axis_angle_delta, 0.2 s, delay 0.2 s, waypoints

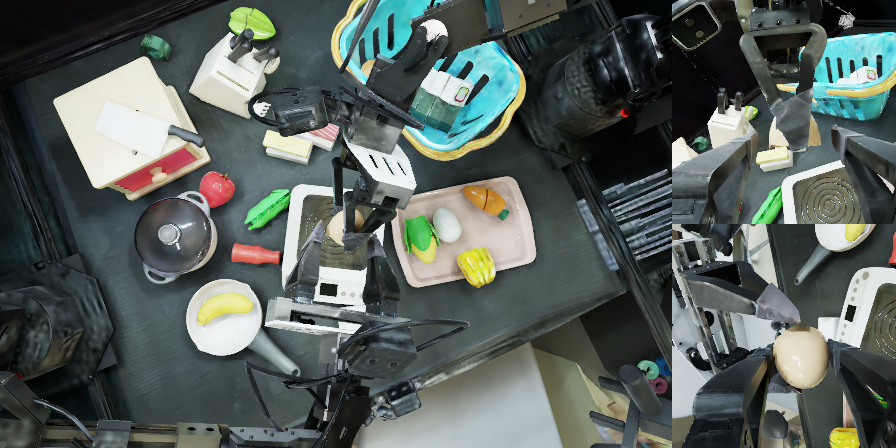R -62 -9 229, -53 62 -58, 66 -13 -74, 38. L -70 -7 232, 84 -51 -18, -54 -77 -35, 57. Camera -105 26 714, 11 -6 -99, -40 -92 1

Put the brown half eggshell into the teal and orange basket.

right position: 0.3 -0.4 0.3; rotation: -0.51 0.14 -0.85 0.3; gripper: 0.0
left position: -0.7 0.4 0.1; rotation: -0.84 0.42 0.34 0.5; gripper: 6.1
